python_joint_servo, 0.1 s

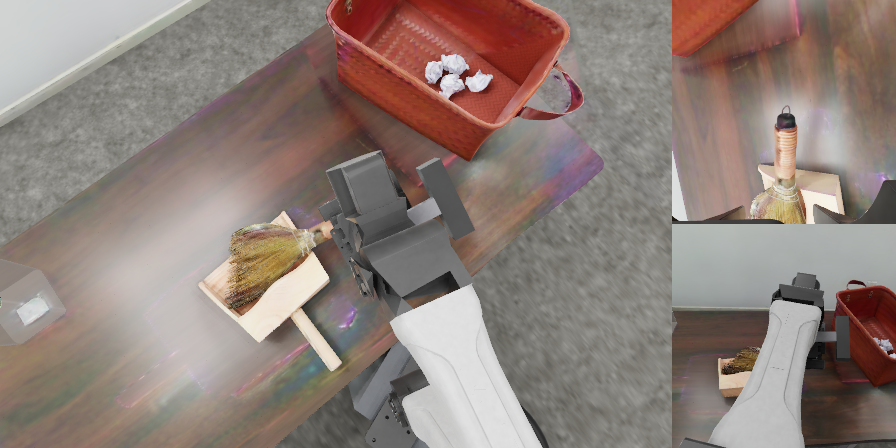R joints -34 68 64 -62 9 82, 134 230 171, 35 25 -90, -40 -83 -39, 58. Camera 13 162 757, 21 13 -97, 55 -84 0
arm.servo_j([-0.588, 1.183, 1.123, -1.086, 0.157, 1.437])
arm.gripper.move(0.058)

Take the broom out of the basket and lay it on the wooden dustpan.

arm.servo_j([-0.581, 1.180, 1.144, -1.091, 0.175, 1.455])
